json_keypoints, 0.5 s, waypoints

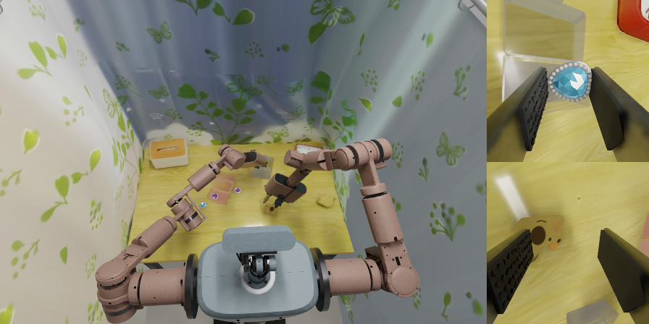R 393 -114 98, -2 37 -93, 29 89 35, 52. L 607 -88 82, 26 -53 -81, -21 -85 49, 33. Camera -145 39 1278, 55 -3 -84, -5 -100 0
{"right": {"points": [396.2, -158.3, 209.7, 382.9, -145.7, 85.8, 403.9, -81.5, 111.0]}, "left": {"points": [574.9, -24.8, 179.0, 601.0, -110.6, 95.0, 612.1, -66.0, 69.4]}}

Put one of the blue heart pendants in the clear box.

{"right": {"points": [396.1, -158.0, 209.7, 382.7, -145.4, 85.8, 403.8, -81.2, 111.1]}, "left": {"points": [579.4, -29.5, 175.6, 605.6, -113.7, 90.7, 617.1, -73.4, 67.8]}}
